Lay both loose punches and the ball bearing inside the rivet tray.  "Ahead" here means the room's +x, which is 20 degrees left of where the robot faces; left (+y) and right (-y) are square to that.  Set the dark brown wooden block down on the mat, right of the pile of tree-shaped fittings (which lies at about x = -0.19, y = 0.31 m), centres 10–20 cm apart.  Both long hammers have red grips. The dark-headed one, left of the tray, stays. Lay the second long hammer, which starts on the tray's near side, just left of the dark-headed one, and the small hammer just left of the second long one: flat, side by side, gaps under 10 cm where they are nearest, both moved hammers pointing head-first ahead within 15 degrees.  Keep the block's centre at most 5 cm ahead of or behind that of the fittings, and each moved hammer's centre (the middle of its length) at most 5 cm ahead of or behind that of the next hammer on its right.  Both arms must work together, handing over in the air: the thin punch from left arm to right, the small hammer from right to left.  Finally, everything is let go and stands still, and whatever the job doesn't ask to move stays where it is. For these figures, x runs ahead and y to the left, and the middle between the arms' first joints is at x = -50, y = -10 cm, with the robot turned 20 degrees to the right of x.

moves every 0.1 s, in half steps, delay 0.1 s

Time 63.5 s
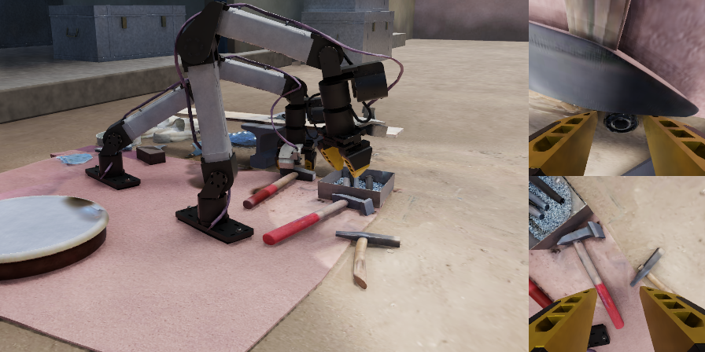C517 R543584530521597512550500413054 L522616636502599512403500524047

L502500501499500497464
L502500501499498497464
L502488501499498497464
L503476499
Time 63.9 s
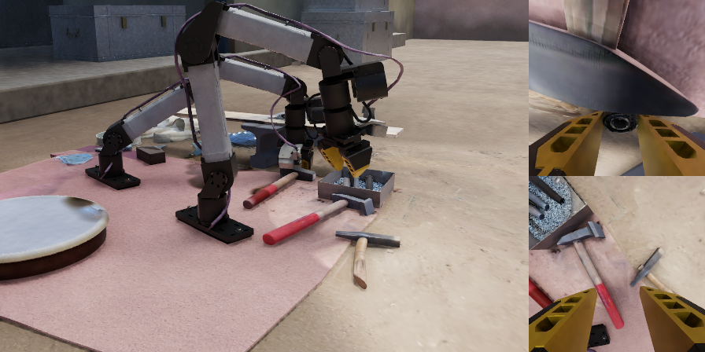C517 R543584530521597512550500413054 L522616636503599512403500524038

L500462496
L498448495
L497432488
L495420481
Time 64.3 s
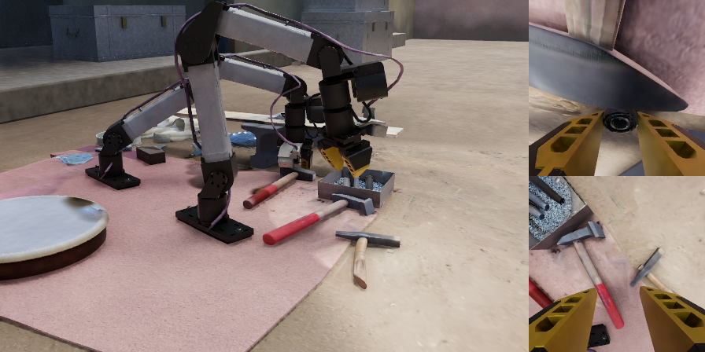C517 R543584530521597512550500413054 L522615636502599512403499524038

L497406462494502489490
L502394440488504482490
L517382409481510468490
L531376387472516458490
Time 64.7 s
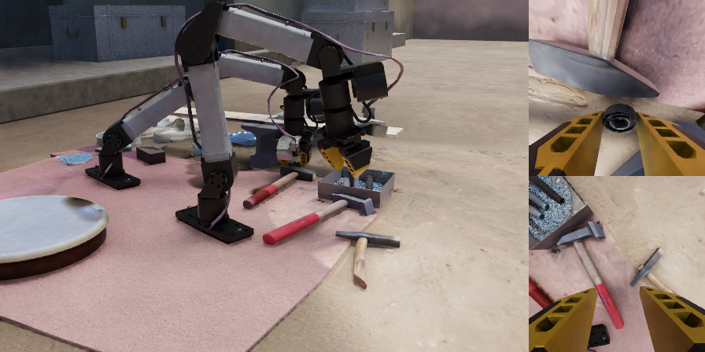C517 R543584530521597512550500413054 L521608632504599510403501526038

L556398365465520450490
L581418352461522444490
L603448342458522441490
L613464333454524439490
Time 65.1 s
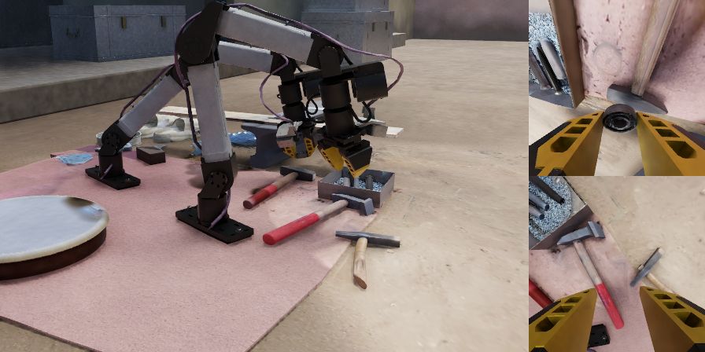C517 R543584530521597512550500413054 L527598614522597496409522534038

L615464338454524441490
L618460346455522442490
L600468380461518453490
L582478407467514464490
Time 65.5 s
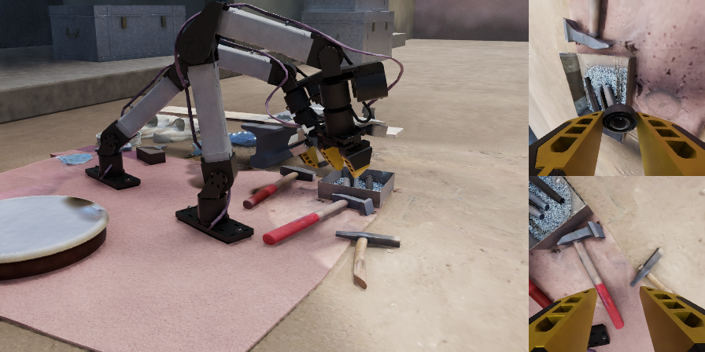C517 R543584530521597512550500413054 L540598591542587475422549539038

L558472442476508474490
L544458464483504478490
L533452475486502481490
L527454479487502484490
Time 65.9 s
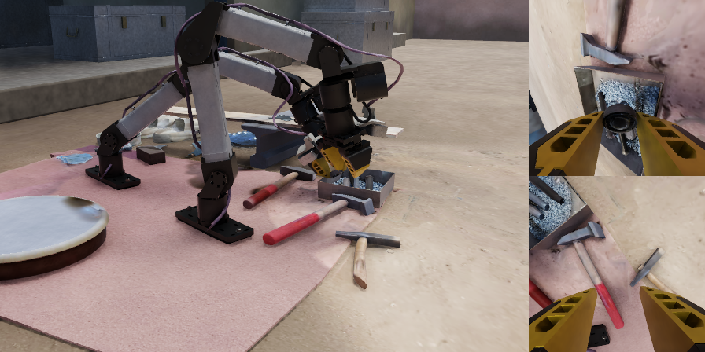C517 R543584530521597512550500413054 L546601584546582467427556538038

L524456480488502486490
L521458481490502487490
L520462485492502488490
L512476488494500493490
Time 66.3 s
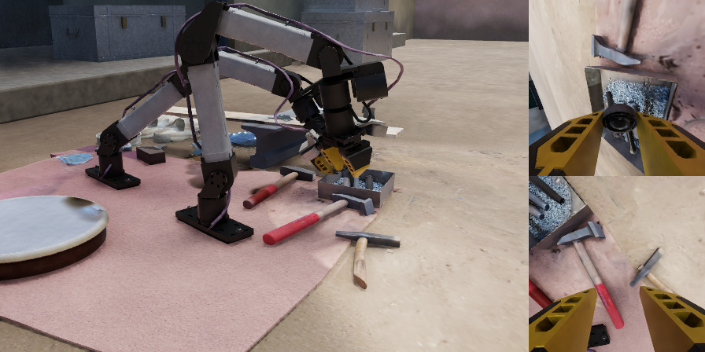C517 R543584530521597512550500413054 L548597583550579465429561537038

L504490491
L500496496
hold
hold
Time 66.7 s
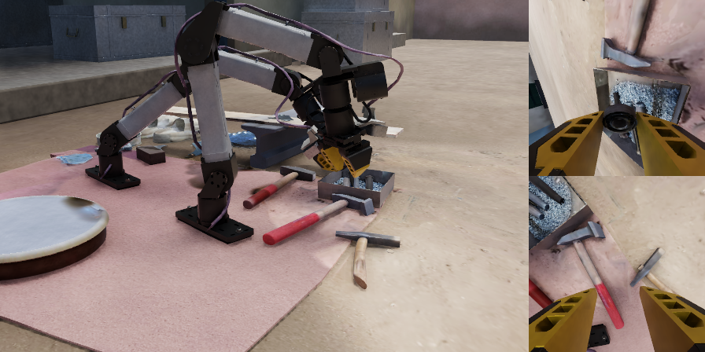C517 R543584530521597512550500413054 L549595582551577463431563535038

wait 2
L507510494
L514522488
L521536481
L522554479
L519564482
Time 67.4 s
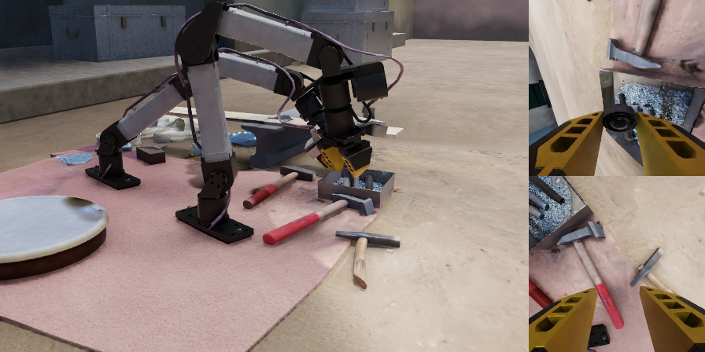C517 R543584530521597512550500413054 L552595579553576462432565535038

L517560486
L517548492
L515538496
L510538498
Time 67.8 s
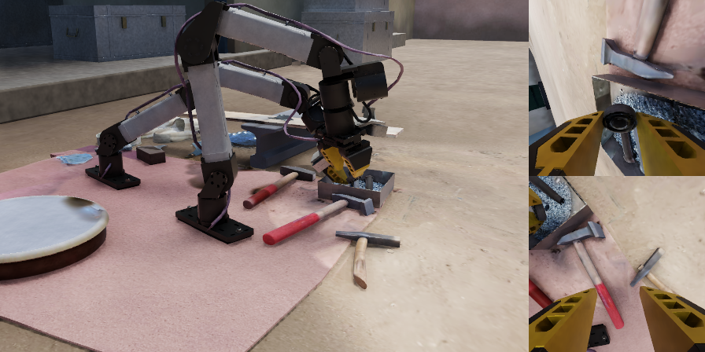C517 R543584530521597512550500413054 L555602576552576461433565535038

L507542499505498504490
L502540501506498507490
L498536504506498507490
L495530507506498507490
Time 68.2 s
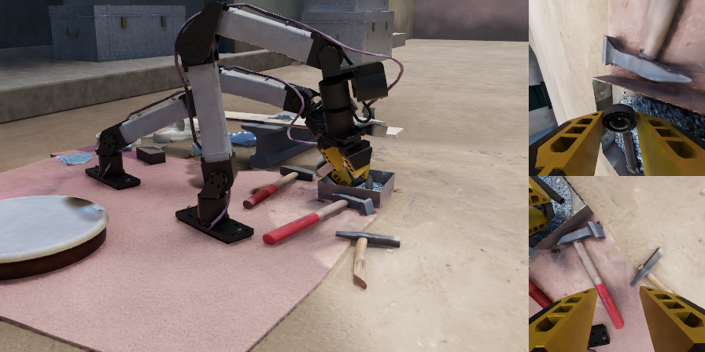C517 R543584530521597512550500413054 L557604574553575461433566535038

L492526508506496507490
L494524508506496507490
L494524508506496507490
L495522507504498506490
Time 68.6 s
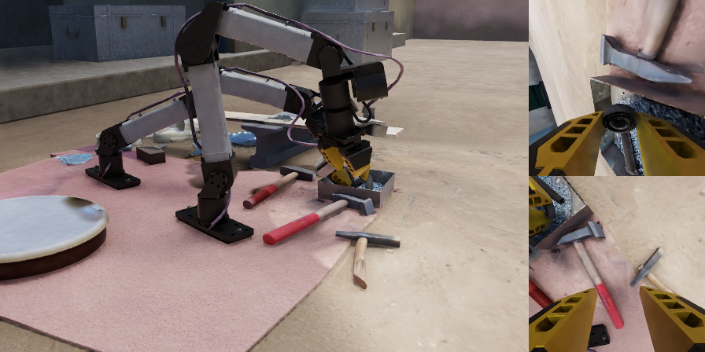C517 R543584530521597512550500413054 L557605575553576461433565535038

L496518505
L497512503
hold
hold
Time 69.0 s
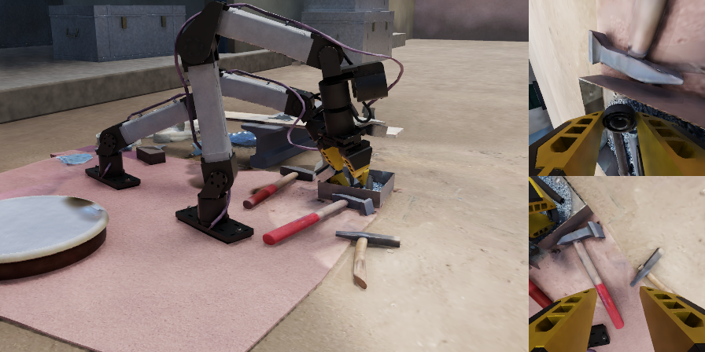C517 R543584530521597512550500413054 L556608575551578463431562536038

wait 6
L500496500501500498514
L500498500501500498508
L500498500501500498506
L500494500
